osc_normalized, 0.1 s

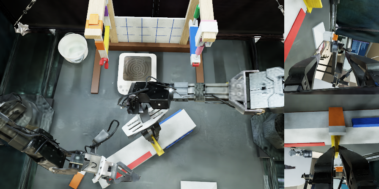R -60 -12 82, -41 -27 -87, 58 -81 -2, 7. L -183 49 143, -11 -95 -29, 4 -30 95, 60. Camera -183 23 836, 36 2 -93, 5 -100 0

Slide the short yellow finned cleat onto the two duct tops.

[0.012, 0.005, -0.003, 0.000, 0.000, 0.000, 1.00, 0.000, 0.000, 0.000, 0.000, 0.000, 0.000, -1.00]
